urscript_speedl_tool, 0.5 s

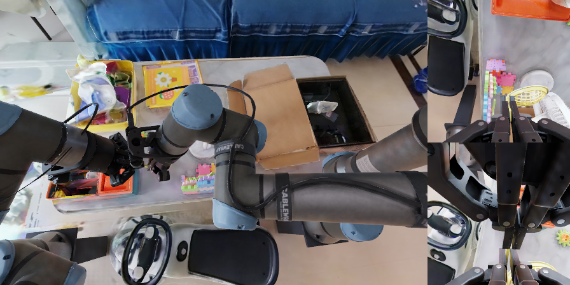R -135 568 159, -45 89 -9, -27 -4 96, 8. L -161 534 153, 41 91 9, -22 0 98, 5. Camera 827, 7 92 38, 100 -7 0

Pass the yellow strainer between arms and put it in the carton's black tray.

speedl(in_tool([0.001, -0.002, 0.000, 0.01, 0.00, 0.00]), a=5) # right
rq_move(255) # right
speedl(in_tool([0.000, 0.002, -0.002, 0.00, 0.00, 0.00]), a=5) # left
rq_move(168) # left
